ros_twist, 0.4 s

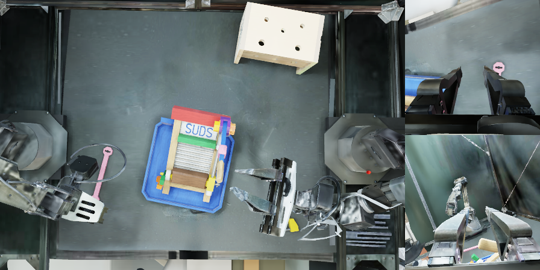R -63 -79 316, 34 86 37, 93 -25 -28, 27. L -167 259 108, -30 -20 -93, 19 94 -26, 32. Camera -4 -1 859, 5 -2 -100, 1 -100 2

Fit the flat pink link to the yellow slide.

right_twist: {linear: {x: -0.029, y: 0.000, z: -0.052}, angular: {x: -0.25, y: -0.33, z: -0.12}}
right_gripper: {position: 0.026}
left_twist: {linear: {x: 0.070, y: 0.035, z: -0.042}, angular: {x: 0.23, y: -0.37, z: -0.01}}
left_gripper: {position: 0.031}
